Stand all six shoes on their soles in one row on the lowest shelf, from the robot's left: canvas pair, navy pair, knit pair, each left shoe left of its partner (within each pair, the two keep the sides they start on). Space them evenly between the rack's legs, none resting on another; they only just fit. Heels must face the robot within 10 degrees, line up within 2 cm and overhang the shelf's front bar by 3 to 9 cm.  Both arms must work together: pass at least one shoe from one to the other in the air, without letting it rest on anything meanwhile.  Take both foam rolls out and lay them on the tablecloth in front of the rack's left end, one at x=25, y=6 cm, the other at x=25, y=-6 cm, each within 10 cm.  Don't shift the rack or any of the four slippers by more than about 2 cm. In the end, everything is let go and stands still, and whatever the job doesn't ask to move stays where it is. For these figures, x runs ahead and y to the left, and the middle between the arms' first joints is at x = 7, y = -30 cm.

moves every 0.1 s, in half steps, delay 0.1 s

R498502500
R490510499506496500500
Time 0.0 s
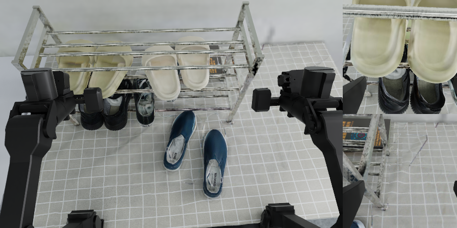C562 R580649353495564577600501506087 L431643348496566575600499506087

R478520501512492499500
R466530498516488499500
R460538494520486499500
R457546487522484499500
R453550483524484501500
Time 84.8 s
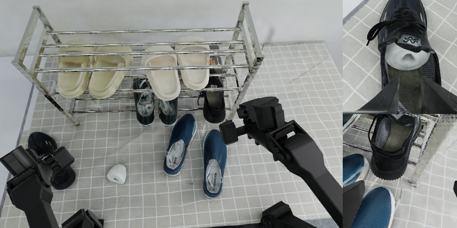C562 R557665339484569571595492529086 L395692307463582544575499566022

L496508504498502500500
L496506502
L496504504
L496506504
L498506506
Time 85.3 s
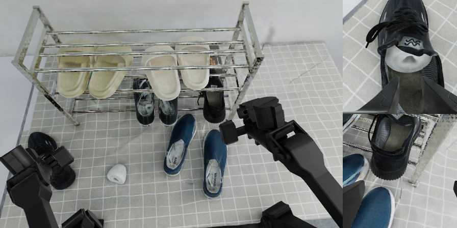C562 R557665339484569571595492529086 L394694308463582544576499565022

L498508504
L498506502
L496508502500502500500
L496508504
L496506506
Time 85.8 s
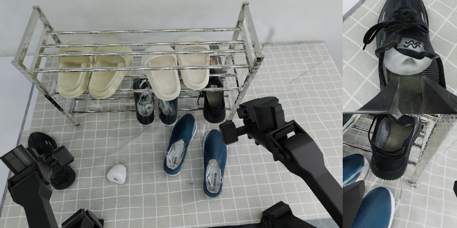C562 R557665339484569571595492529086 L394695309464582544577499564022

L498508504
L498506502
L496504504
L498506504
L498508504
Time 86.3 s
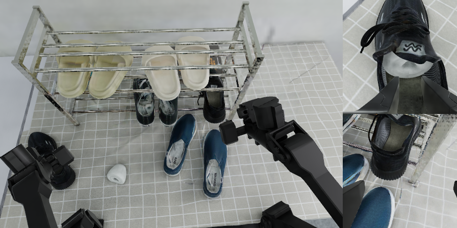C562 R557665339484569571595492529086 L393697310464582544577499564022

L498508504
L498506504
L496506504
L496506504
L496508504
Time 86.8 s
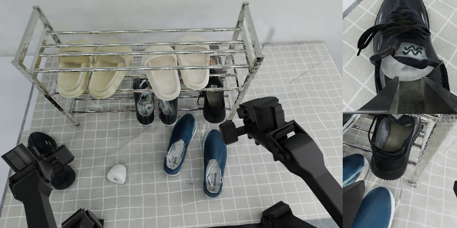C562 R557665339484569571595492529086 L392698311464582544577499564022

L498510504500502498500
L498506504
L498506504
L498506504
L496508502
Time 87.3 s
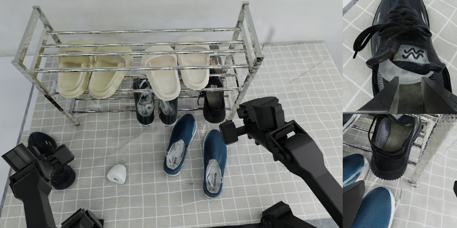C562 R557665339484569571595492529086 L392700312465582545577498563022

L496508502
L498506502
L498506504
L498508504
L496508504
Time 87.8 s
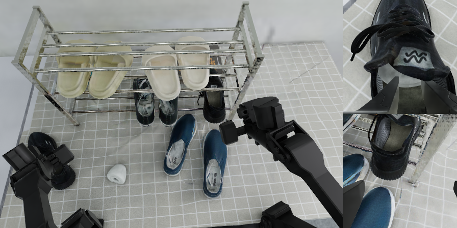C562 R557665339484569571595492529086 L391702313465582545577498563022

L496508504
L498506502
L498506502
L496508502
L496510502
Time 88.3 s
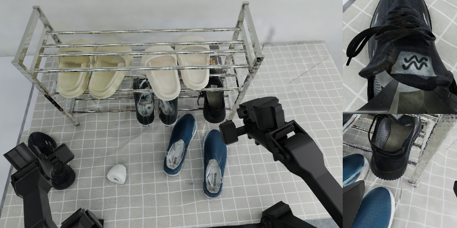C562 R557665339484569571595492529086 L390703314465582545577498563022

L496510504
L498506502
L500508502
L498508502
L496510502
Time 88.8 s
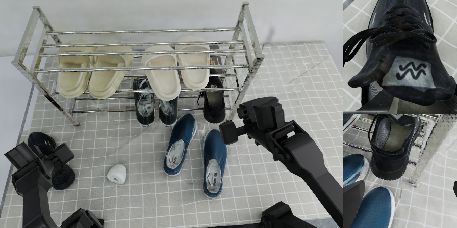C562 R557665339484569571595492529086 L390704315465582545578498563022

L496508502
L500500500
L500500500
hold
hold
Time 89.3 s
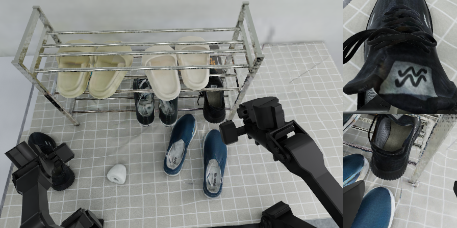C562 R557665339484569571595492529086 L389705315465582545578498563022

hold
hold
L500500500500500500478
L498500500502500500478
L500500500502500500493
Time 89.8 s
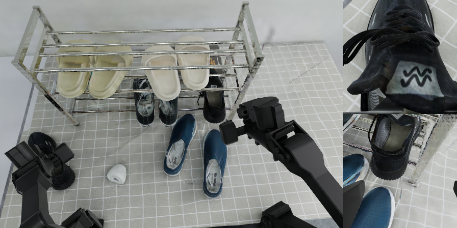C562 R557665339484569571595492529086 L389705315465582545577498563000

hold
L520468473490500493500
L539434444481500487500
L533414456485500489500
L513414481494500498500
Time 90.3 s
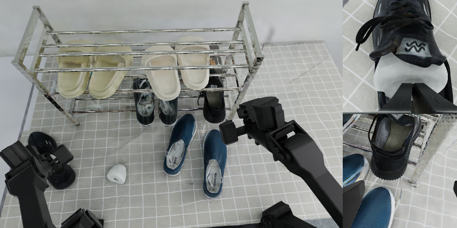C562 R557665339484569571595492529086 L394695308471588538577498564000

L504412492
L507414488498500498500
L520432507506508504500
L531450526515516513500
L538460536519520517500
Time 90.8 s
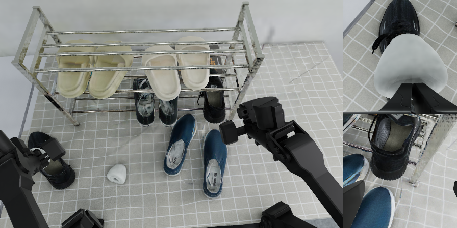C562 R557665339484569571595492529086 L398676310470585543581499559000

L536460534521518517500
L521476519511512509500
L506492504504504502500
L500500498
hold
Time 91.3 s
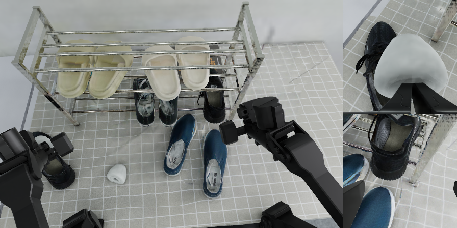C562 R557665339484569571595492529086 L402671314468579553585500552000

hold
hold
L506508498500502500500
L526530494498508500500
L549560487496516498500
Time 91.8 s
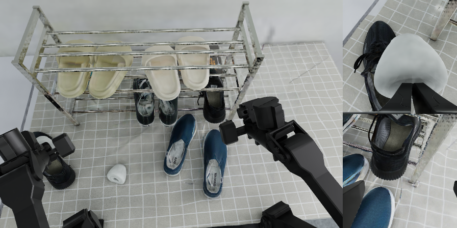C562 R557665339484569571595492529086 L404674313469579553587500550000

L567584480496522498500
L576604472496526498500
L574612468496528498500
L566614468494526498500
L556604469496524498500
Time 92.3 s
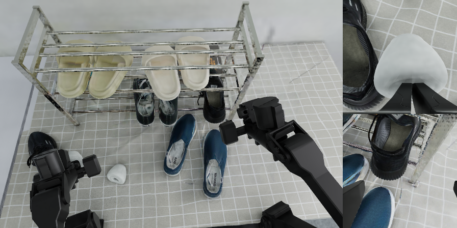C562 R557665339484569571595492529086 L421699306483581555596500530000

L542584474496518500500
L523554485498510500500
L510522495
hold
hold
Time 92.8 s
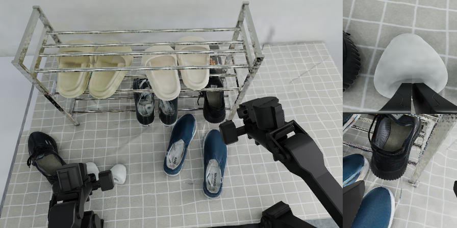C562 R557665339484569571595492529086 L427711303488582555598500521000

hold
hold
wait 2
L500500500500500500540
L500502500500500500540
L503460482498500500540
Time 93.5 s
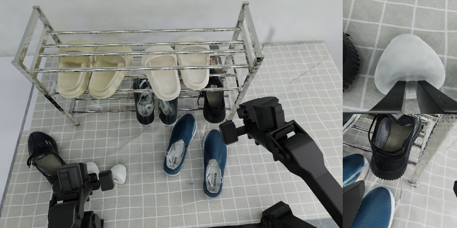C562 R557665339484569571595492529086 L427710303488582556598500521032

L508422462494500500540
L506442470496500500537
L501482490500500500524
hold
hold
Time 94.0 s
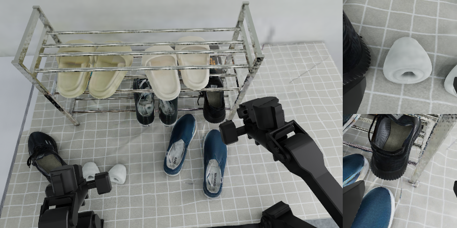C562 R557665339484569571595492529086 L427700298487582556598501522086

hold
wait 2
L502494506
L507482522502506502500
L513464547508512504500
L526448572514516507500
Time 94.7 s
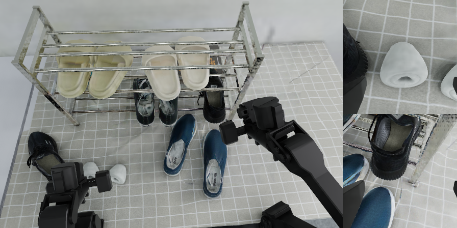C562 R557665339484569571595492529086 L429697303489581558599501517086

L545438589516518507500
L566436602518522507500
L592438608522522505500
L614444605522522501500
L631450592522522497500
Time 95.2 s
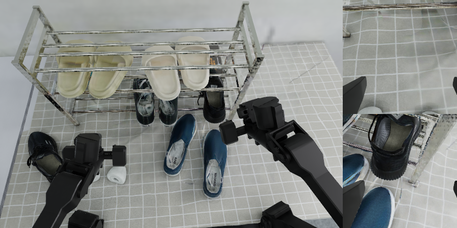C562 R557665339484569571595492529086 L448683327497571570600506499086

L634460574520520495500
L627474552516518495500
L602482534512512495500
L563490518508506496500
L526496508
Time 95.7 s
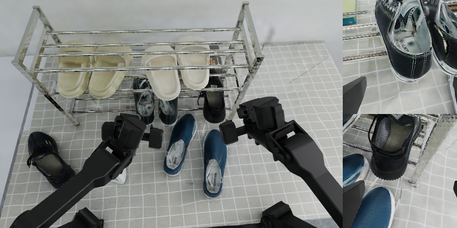C562 R557665339484569571595492529086 L475677340510561578599503485086

L504498502
hold
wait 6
L505510518
L508536559500494498500
L509558591502488498500
